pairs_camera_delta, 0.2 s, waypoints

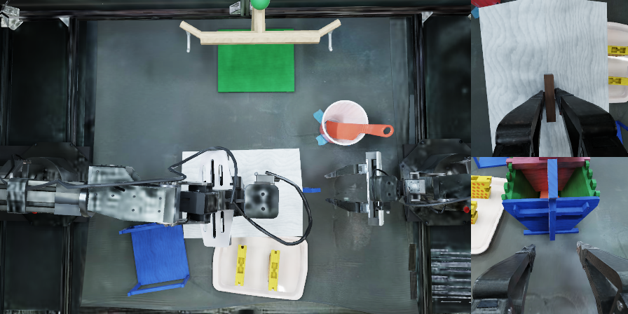R 209 69 797, -89 5 45, -2 -100 7, 44. L 10 68 664, 47 5 88, 2 100 -7, 10. Camera 900, -2 -7 -100

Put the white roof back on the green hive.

R: position x=+0 y=+0 z=+0 grip=+1 | L: position x=-1 y=+0 z=+11 rotation rx=+0.1 ry=-0.4 rz=+0.0 grip=-10
